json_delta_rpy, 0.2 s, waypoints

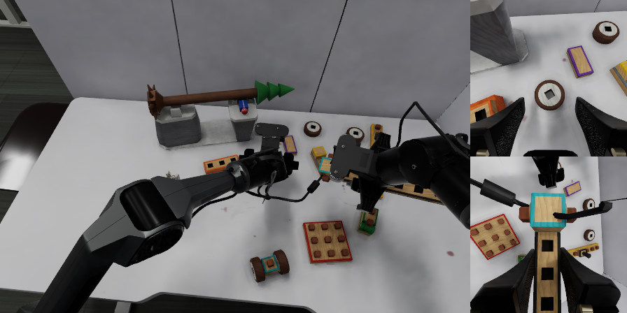R 345 -216 191, 42 11 -90, 90 -22 39, 31. L 463 -48 48, 60 -2 -80, -3 -100 1, 71. Camera 13 -10 697, 57 6 -82, 11 -99 0

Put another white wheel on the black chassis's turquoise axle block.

{"right": {"position": {"x": -0.5, "y": 0.1, "z": -0.1}, "rotation": {"roll": -0.1, "pitch": -0.1, "yaw": -0.2}, "grip": 0.00}, "left": {"position": {"x": 4.3, "y": 0.8, "z": -4.9}, "rotation": {"roll": 0.4, "pitch": 0.3, "yaw": 0.8}, "grip": 0.65}}
